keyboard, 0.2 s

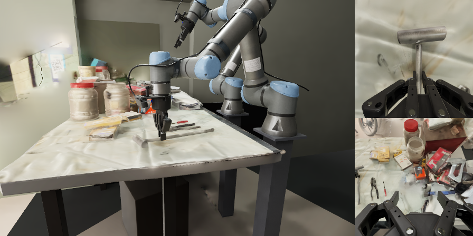R -5 -135 1313, -49 87 -11, -20 1 98, 88. L -61 263 747, 0 100 1, -46 0 89, 15. Camera 289, 0 24 97, 100 0 0

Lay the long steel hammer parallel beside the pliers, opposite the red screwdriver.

L> f3 x15
